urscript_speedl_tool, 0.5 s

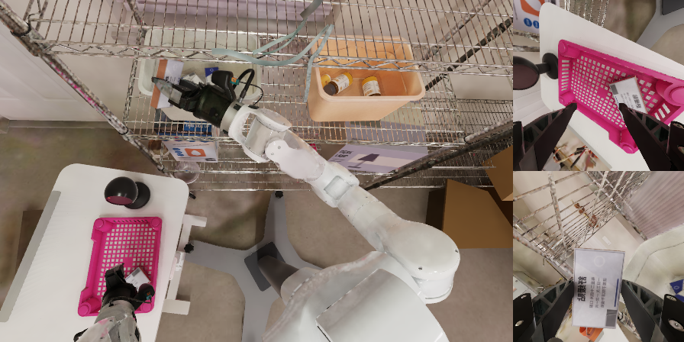R -162 444 335, -87 -4 48, 32 71 63, 62. L -326 762 -108, -32 87 37, 27 46 -85, 74. Camera 876, 8 95 29, 100 -8 0

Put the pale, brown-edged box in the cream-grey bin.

speedl(in_tool([0.126, 0.158, 0.063, -0.09, 0.15, 0.41]), a=5) # right
rq_move(192) # right
speedl(in_tool([-0.002, 0.029, -0.002, -0.59, -0.21, -0.39]), a=5) # left
rq_move(41) # left
